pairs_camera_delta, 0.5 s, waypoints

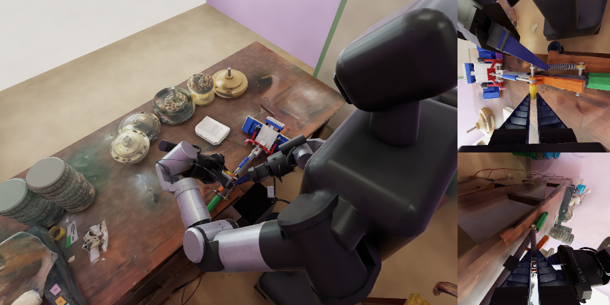R 25 127 930, -83 50 25, -36 -13 -93, 12. L -14 77 943, 56 21 80, -50 86 12, 14. Camera 910, 0 -53 -85

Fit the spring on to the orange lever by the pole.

R: position x=+7 y=-2 z=-3 rotation rx=-0.3 ry=+0.1 rz=+0.0 grip=+15 | L: grip=-7
